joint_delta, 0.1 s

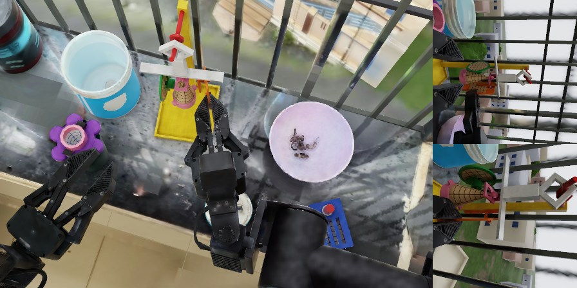R joints -12 -19 59 -105 -27 10 -66, 465 -19 135, 96 -10 -27, -9 -100 5, 3. L joints 2 61 -45 -94 46 -42 -18, 395 167 167, 65 -76 0, -76 -65 3, 33. Camera 174 34 891, 28 -6 -96, -21 -98 0

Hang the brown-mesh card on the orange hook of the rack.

R498508503515505492503497 L500500500500500500500501
